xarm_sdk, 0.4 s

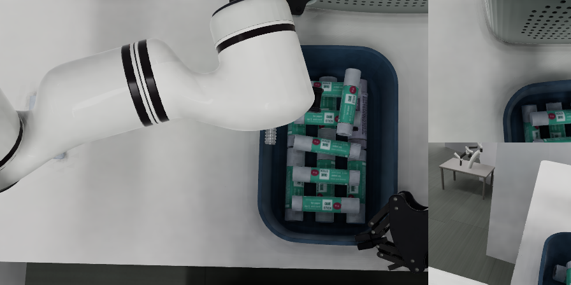R 175 -82 64, -15 81 -57, 95 28 14, 3. L 330 14 108, 13 -3 -99, -13 -99 1, 29. Camera 140 -2 903, 18 12 -98, 2 -99 -12
right.set_servo_cartesian([174.8, -81.6, 63.7, 165.9, -54.1, 118.0])
right.set_gripper_position(36)
left.set_servo_cartesian([330.3, 13.6, 108.2, 179.5, -7.3, -7.4])
left.set_gripper_position(390)

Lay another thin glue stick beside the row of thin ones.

right.set_servo_cartesian([175.1, -81.5, 63.8, 166.0, -54.1, 117.9])
right.set_gripper_position(0)
left.set_servo_cartesian([329.5, -36.5, 104.0, 179.8, -9.6, -8.8])
left.set_gripper_position(383)
